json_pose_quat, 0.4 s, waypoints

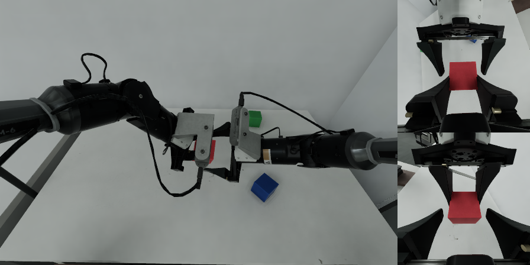R 307 -5 154, 30 87 -40, 91 -14 39, 94. L 303 25 170, 27 -52 -81, -91 13 -38, 48. Camera 13 25 506, 72 0 -70, 1 -100 1
{"right": {"position": [0.307, -0.005, 0.154], "rotation": [0.216, -0.559, -0.621, -0.505], "gripper": 0.094}, "left": {"position": [0.303, 0.025, 0.170], "rotation": [0.057, 0.585, -0.751, 0.301], "gripper": 0.048}}

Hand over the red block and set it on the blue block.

{"right": {"position": [0.308, -0.003, 0.151], "rotation": [0.220, -0.559, -0.622, -0.502], "gripper": 0.075}, "left": {"position": [0.304, 0.025, 0.170], "gripper": 0.005}}
